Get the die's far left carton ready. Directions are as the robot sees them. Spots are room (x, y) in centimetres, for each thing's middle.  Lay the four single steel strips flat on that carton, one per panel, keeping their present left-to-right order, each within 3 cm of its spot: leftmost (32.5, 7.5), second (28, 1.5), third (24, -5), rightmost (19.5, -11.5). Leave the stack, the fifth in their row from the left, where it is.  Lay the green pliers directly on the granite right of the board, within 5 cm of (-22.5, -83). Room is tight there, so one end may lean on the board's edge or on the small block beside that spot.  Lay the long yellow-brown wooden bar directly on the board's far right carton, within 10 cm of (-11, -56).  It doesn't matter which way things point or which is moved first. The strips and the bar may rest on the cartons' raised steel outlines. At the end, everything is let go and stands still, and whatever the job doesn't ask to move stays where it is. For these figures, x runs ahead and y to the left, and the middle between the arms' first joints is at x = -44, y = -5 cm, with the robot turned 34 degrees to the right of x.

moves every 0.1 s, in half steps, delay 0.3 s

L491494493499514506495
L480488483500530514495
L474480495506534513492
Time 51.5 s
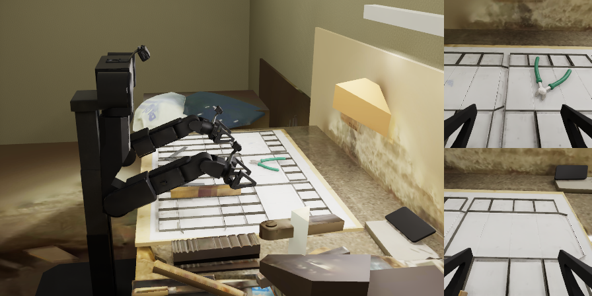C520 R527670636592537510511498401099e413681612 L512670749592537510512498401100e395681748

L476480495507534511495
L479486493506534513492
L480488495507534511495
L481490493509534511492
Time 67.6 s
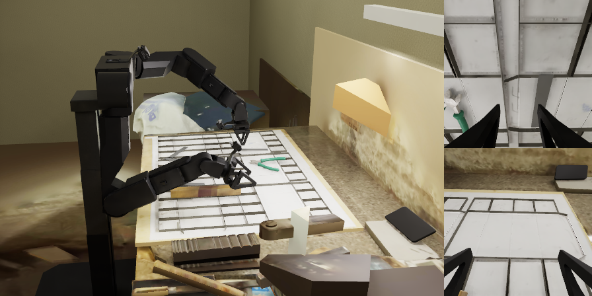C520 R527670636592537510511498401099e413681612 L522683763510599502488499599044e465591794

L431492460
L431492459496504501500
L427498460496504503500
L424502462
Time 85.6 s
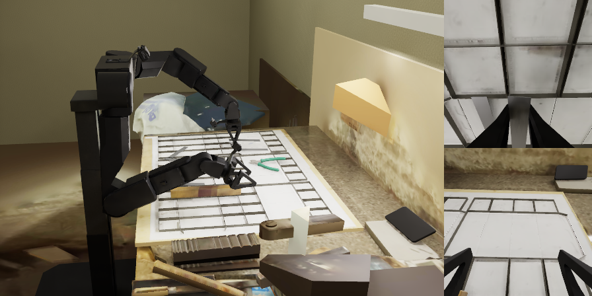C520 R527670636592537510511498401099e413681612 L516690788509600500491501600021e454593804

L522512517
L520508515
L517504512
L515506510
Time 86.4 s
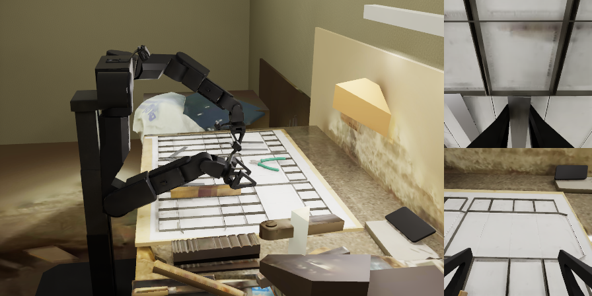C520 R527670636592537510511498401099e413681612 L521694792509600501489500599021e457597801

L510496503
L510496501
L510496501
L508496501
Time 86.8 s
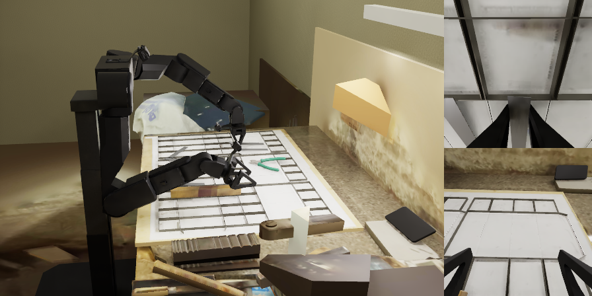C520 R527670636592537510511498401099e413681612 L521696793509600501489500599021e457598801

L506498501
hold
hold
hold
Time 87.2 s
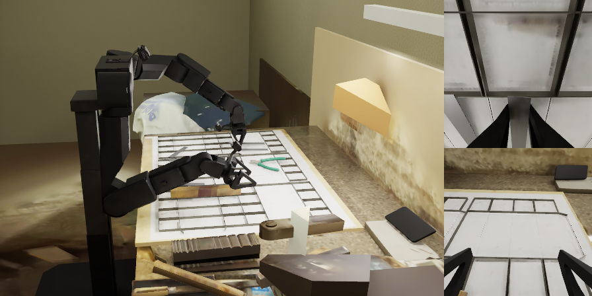C520 R527670636592537510511498401099e413681612 L522695793510600501489500599021e458598801

hold
L500500500500500500524
L500500500500500500524
L500498500500500500521
hold
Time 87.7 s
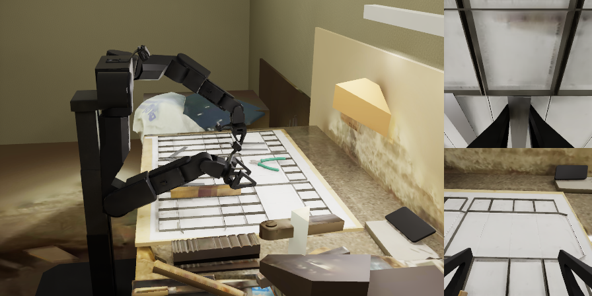C520 R527670636592537510511498401099e413681612 L522695793510599501489500599022e458598801

hold
hold
hold
L493478495
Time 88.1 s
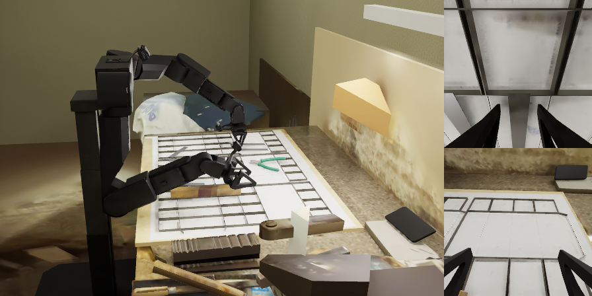C520 R527670636592537510511498401099e413681612 L522695793510599501489500599044e457598801

L487456490
L471446474498506500500
L455450474498508498500
L439466462498512500500
L433476455498514502500
L432482451498514502500
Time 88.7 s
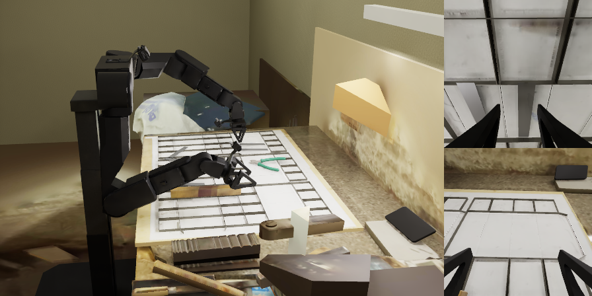C520 R527670636592537510511498401099e413681612 L520688790511599502490500599044e455594803

L433484455500514500500
L429488454498514500500
L430490452498514502500
L429492454498516502500
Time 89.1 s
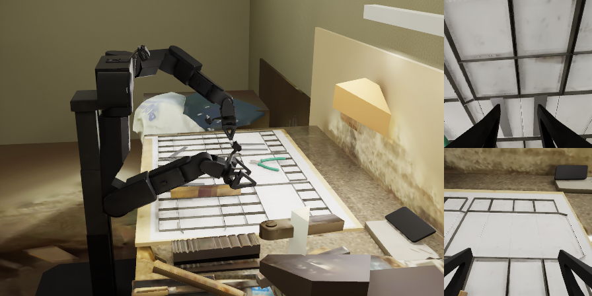C520 R527670636592537510511498401099e413681612 L509684782511599501497499600044e448590808

L431494455498516500500e468506516
L429496456500512500500e470510516
L426500452496512503500
L428500446496516501500
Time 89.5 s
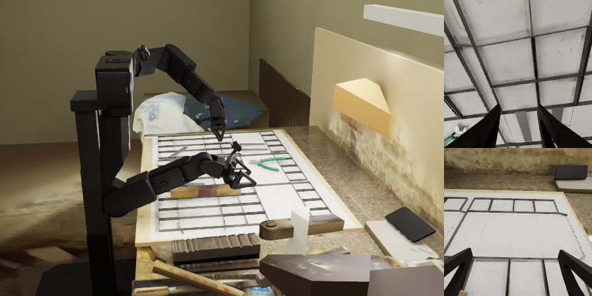C520 R527670636592537510511498401099e413681612 L498682773513599500508499600044e444589810

L429500454498514502500
L419508455497514504500
L421508455499514504500
L421508455499512504496
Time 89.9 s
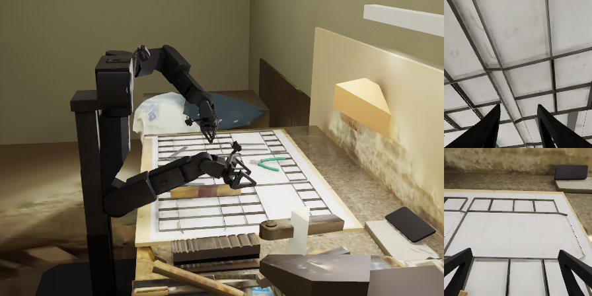C520 R527670636592537510511498401099e413681612 L488681764514599499516499599044e441590812

L424508452497514504500e494532503
L422510447496516503500e496538501
L428510448496512503500
L454502466498510502500
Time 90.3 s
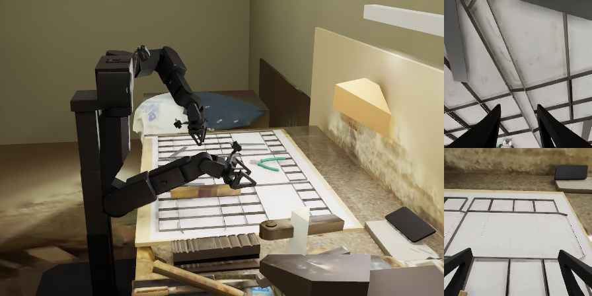C520 R527670636592537510511498401099e413681612 L476682757515599499524497597041e440593812

L456506466497512506500
L459508472498510502500
L454510470497508504500e503534494
L459508474499508506500e499534496
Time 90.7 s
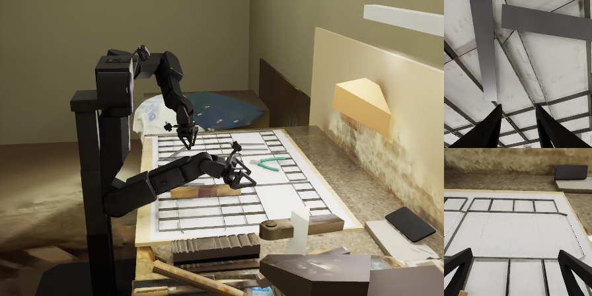C520 R527670636592537510511498401099e413681612 L466683749514599497531498595040e441598811

L469506476497506504500
L480502481
L478504483
L478506485497506504500
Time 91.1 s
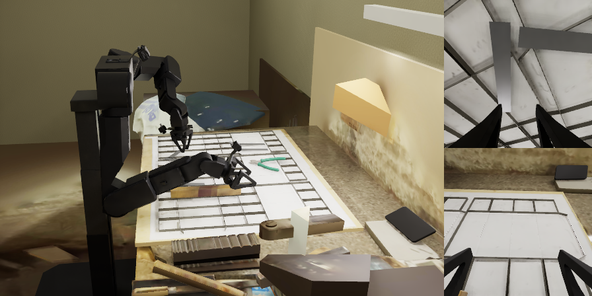C520 R527670636592537510511498401099e413681612 L460685746514599497535498594040e442603810

L478506485497506504500
L478506487e494522499
L478506487e492524499
L481504489
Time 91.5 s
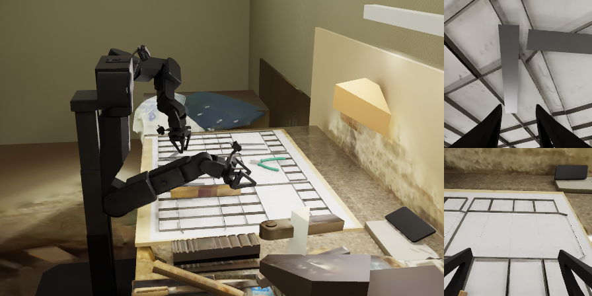C520 R527670636592537510511498401099e413681612 L459686743514599496536498593040e443606809

L495498495
L497496496
L495496495
L495496495
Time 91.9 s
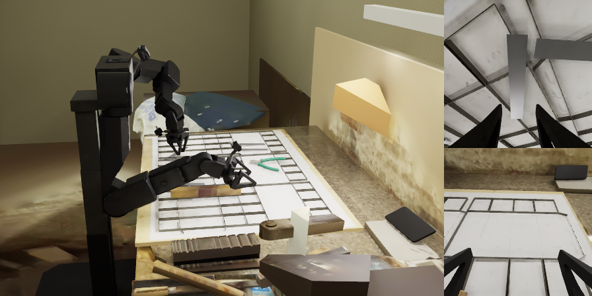C520 R527670636592537510511498401099e413681612 L456687742513599496537499593040e442608809

L497498496
hold
hold
hold
L498518498500502500500
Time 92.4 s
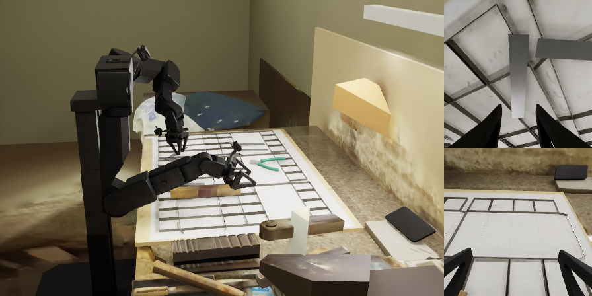C520 R527670636592537510511498401099e413681612 L456687742513599495538499593040e443609809

L498532498
L500538502
L503536508
L503530508
L501526508e490518501
L501524508e488518502
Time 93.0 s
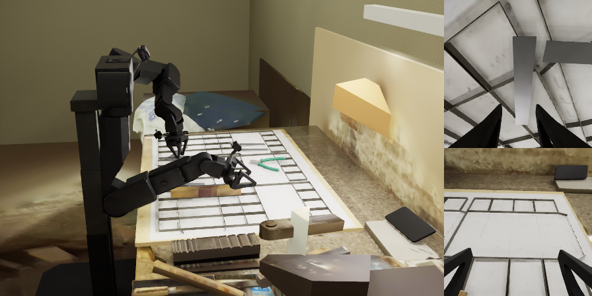C520 R527670636592537510511498401099e413681612 L456691741513599494539500592040e443612808

L501518510
L505516511
L507516509
L505520509
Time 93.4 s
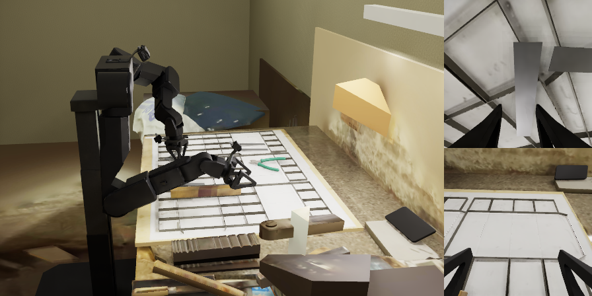C520 R527670636592537510511498401099e413681612 L455695740513599494539500592040e442615808

L505514507
L505508507
L503506506502500500461
L503506506502500500461
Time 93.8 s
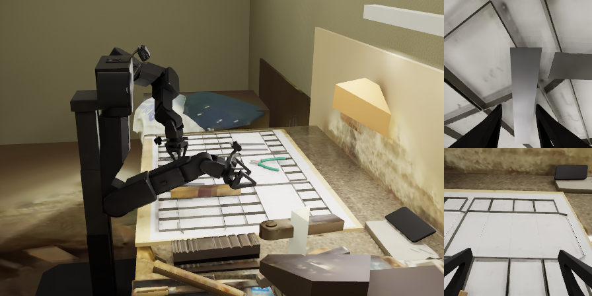C520 R527670636592537510511498401099e413681612 L455697741513599495539500592040e442616808

L503506506502498500476
L503506506502498500480
L503506506502498500480
L503506506502498500480
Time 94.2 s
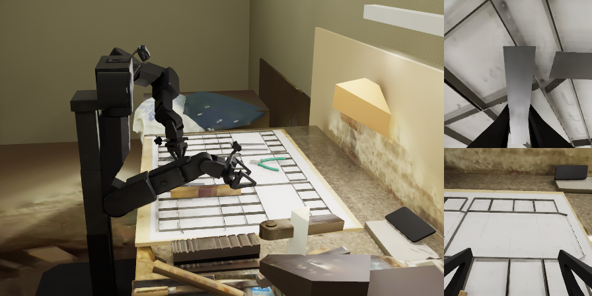C520 R527670636592537510511498401099e413681612 L455697741513599494539500592021e442616808

L501506506
L503506506
L501506506
L503506506
L501506506
L501506506
L501506506
L501506506
L501494506
L501480506
L514458516
L527440524
L543444542499492496490
L548456551500488498490
L553470556502486498490
